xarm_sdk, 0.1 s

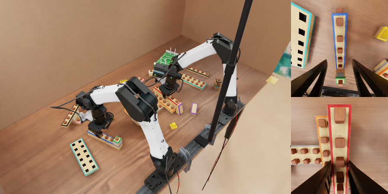R 309 -86 54, 16 -3 -99, -4 -100 3, 32. L 337 339 73, -1 0 -100, 34 -94 -1, 59. Camera -251 601 912, 52 -48 -70, -68 -73 0
right.set_servo_cartesian([308.9, -86.5, 54.3, 178.4, -9.2, -1.8])
right.set_gripper_position(281)
left.set_servo_cartesian([336.9, 339.0, 72.9, -179.6, 0.3, 19.7])
left.set_gripper_position(521)

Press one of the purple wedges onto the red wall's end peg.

right.set_servo_cartesian([313.4, -87.0, 57.3, 178.5, -11.3, -1.9])
right.set_gripper_position(169)
left.set_servo_cartesian([337.1, 339.1, 72.9, -179.6, 0.2, 19.8])
left.set_gripper_position(528)
